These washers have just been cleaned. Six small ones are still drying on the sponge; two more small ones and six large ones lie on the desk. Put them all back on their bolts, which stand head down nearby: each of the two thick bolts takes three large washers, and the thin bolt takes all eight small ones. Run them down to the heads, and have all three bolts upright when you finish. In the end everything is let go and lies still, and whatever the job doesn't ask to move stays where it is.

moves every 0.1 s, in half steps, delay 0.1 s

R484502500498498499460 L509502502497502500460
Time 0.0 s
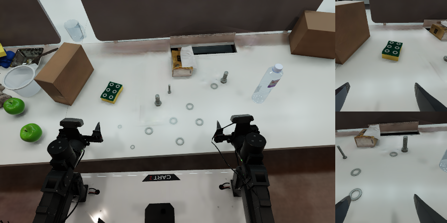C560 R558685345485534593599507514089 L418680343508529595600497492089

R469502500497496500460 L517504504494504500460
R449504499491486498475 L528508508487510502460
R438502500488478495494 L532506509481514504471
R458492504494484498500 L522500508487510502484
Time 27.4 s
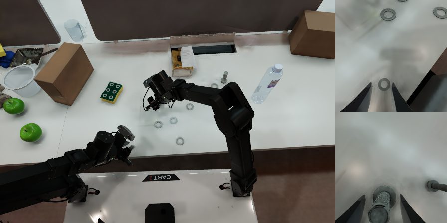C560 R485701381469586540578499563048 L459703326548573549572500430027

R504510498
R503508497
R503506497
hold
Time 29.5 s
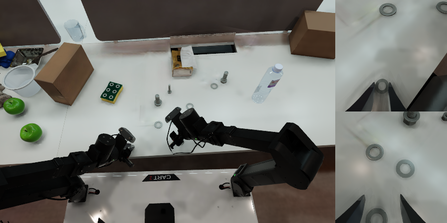C560 R506700340456579542569500573048 L459707327549572550572500431018

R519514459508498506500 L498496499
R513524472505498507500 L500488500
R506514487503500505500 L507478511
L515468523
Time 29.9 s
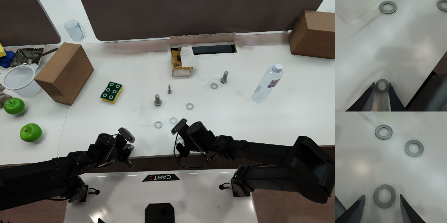C560 R510704331453577543567499575048 L459706326547573549572500431018

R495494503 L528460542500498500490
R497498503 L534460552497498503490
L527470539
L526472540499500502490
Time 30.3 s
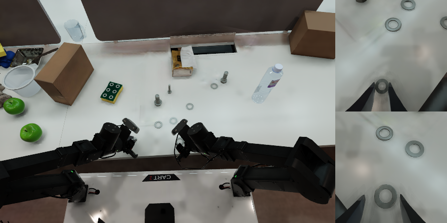C560 R510703331452576544567500575048 L463701334545575549574500432018

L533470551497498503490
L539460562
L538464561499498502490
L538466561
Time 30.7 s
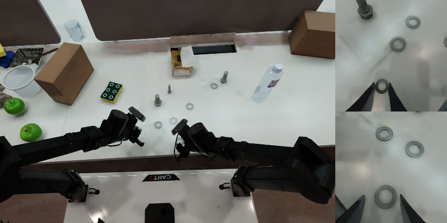C560 R510703331451576544567500574048 L468696343542577548575501434018

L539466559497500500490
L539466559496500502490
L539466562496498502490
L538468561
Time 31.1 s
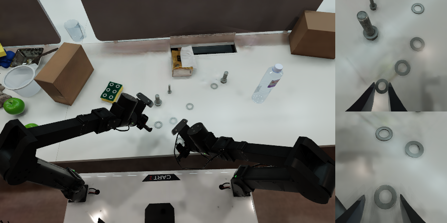C560 R510703331451576544567500574048 L475691355539580546576500435018

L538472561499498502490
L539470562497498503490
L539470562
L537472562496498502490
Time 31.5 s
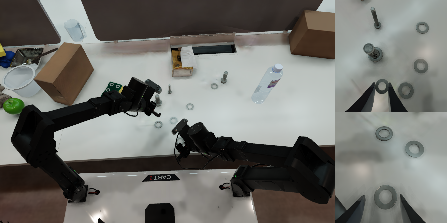C560 R510703331451576544567500574048 L482686367536582545577501436018

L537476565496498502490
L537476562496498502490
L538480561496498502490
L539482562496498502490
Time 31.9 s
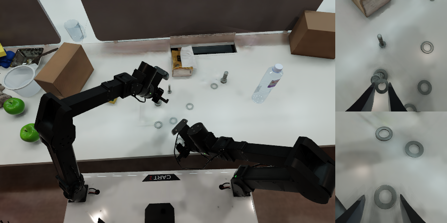C560 R510703331452576544567500574048 L489683381533584543578501438018

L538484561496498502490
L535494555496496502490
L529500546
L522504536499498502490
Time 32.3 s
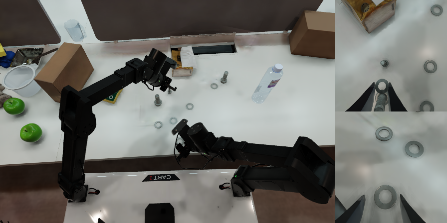C560 R510703331452576544567500574048 L495683391531586541579500439018

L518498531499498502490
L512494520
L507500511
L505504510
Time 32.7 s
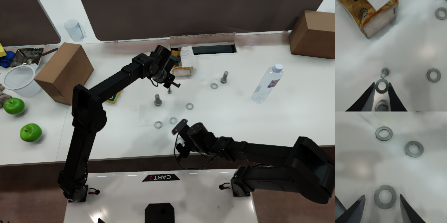C560 R510703331452576544567500574048 L498685395529587539580500440018

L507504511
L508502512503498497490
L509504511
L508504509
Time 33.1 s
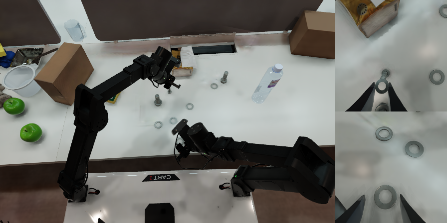C560 R510703331452576544567500574048 L498689396528588538580500440018

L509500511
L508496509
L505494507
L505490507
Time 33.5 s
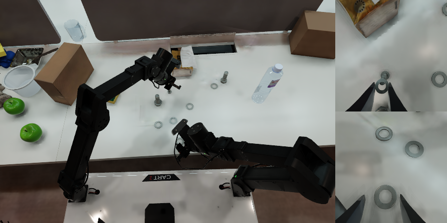C560 R510703331452576544567500574048 L499690397528588538580500440018

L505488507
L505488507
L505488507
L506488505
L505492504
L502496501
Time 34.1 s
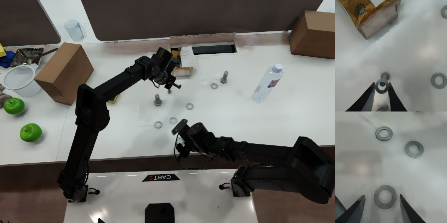C560 R510703331452576544567500574048 L499689397529587539580500440018

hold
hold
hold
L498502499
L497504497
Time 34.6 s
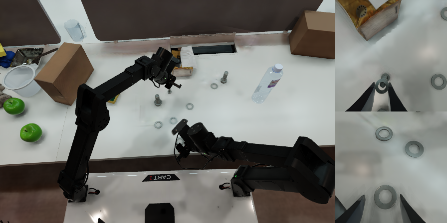C560 R510703331452576544567500574048 L499689398529587540580500440018

L497504497
L498502499
L500502500
L500502500
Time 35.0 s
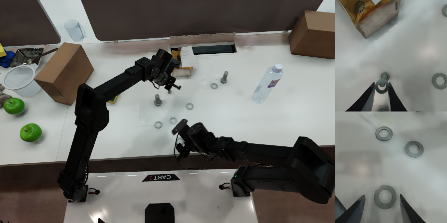C560 R510703331452576544567500574048 L499691397529587539580500440018

L500504500
L500504500
L500504500
L500506500
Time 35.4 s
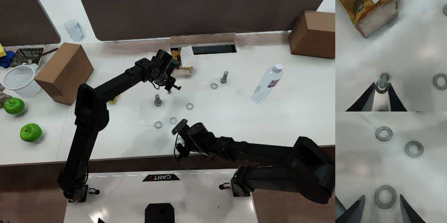C560 R510703331452576544567500574048 L499692397529587540580500440018

L500506500
L500508500
L500512500
L499516502
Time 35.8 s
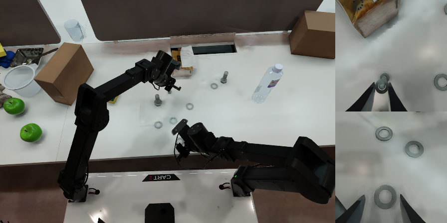C560 R510703331452576544567500574048 L499693397529587540580500440018

L499518502
L499520502
L499518502
L499520502
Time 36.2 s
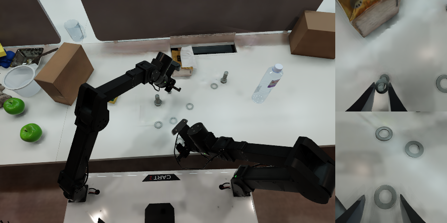C560 R510703331452576544567500574048 L499694397530587540580500441018

L499522502
L499520502
L497522500
L497522500
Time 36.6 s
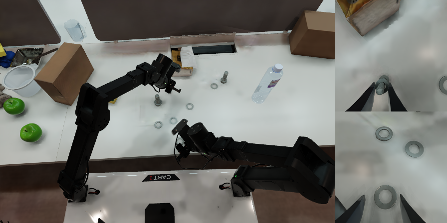C560 R510703331452576544567500574048 L499697397530587540580500441018

L497520500
L499520502
L499522502
L497520500
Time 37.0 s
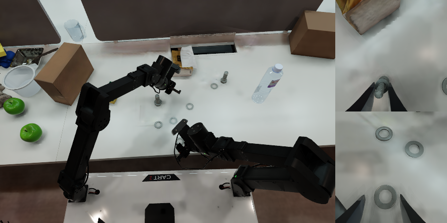C560 R510703331452576544567500574048 L499699397530587540580500441018

L497520500
L499522502
L498522499
L498518499497498503514
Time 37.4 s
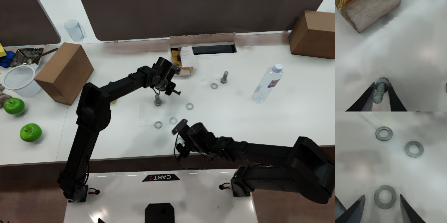C560 R510703331452576544567500574048 L499701397530587540581500441018

L497512500499498502509
L498508499499500502506
L498506499
L498506499
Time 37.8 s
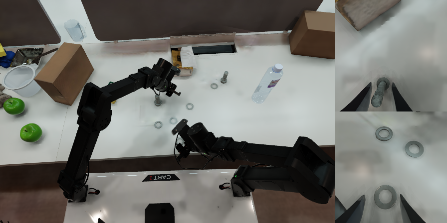C560 R510703331452576544567500574048 L499702397529587540581500441027

L498506499
L498506499
L500506500
L500504500
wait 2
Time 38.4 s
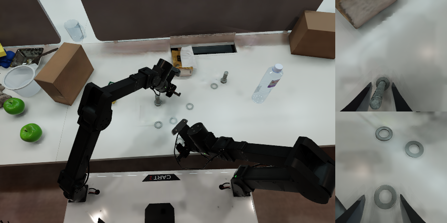C560 R510703331452576544567500574048 L499703397529587539581500441027

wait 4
L497486495
L494472492501498498500
L489444485505490497500
L487420484508484494500
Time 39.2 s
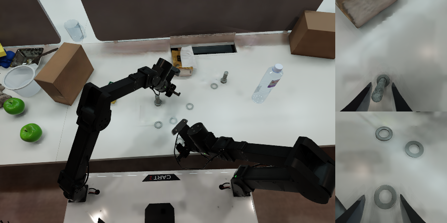C560 R510703331452576544567500574048 L498701396528587540581500442027

L478426486508482494500
L464444490508482494500
L442470498507482495500
L430480509508484496500
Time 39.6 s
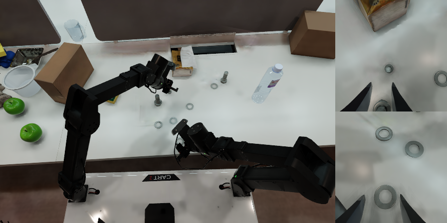C560 R510703331452576544567500574048 L493689393527584546586500450027

L426484516508486496500
L427488515508488496500
L429492513510490495500
L432494513510490495500
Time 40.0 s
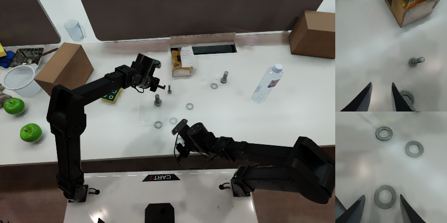C560 R510703331452576544567500574048 L478688395523583552591501459027

L433496514510490495500
L432498516510490495500
L432498516510492495500
L432500516510492498500
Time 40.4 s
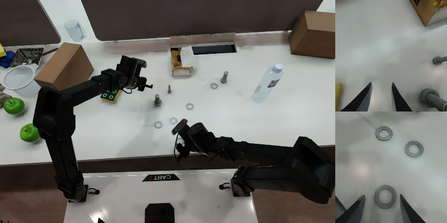C560 R510703331452576544567500574048 L464689398520580557594501466027

L432502516510490498500
L433504514510490498500
L439504514510492495500
L446502515508494496500
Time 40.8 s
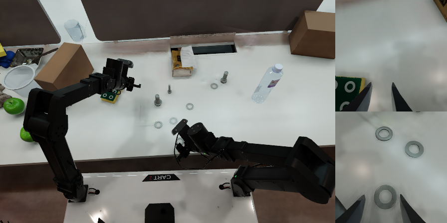C560 R510703331452576544567500574048 L450691400516578561597501474027

L456502512508494496500
L467500509507496498500
L475498508507498498500
L488496505
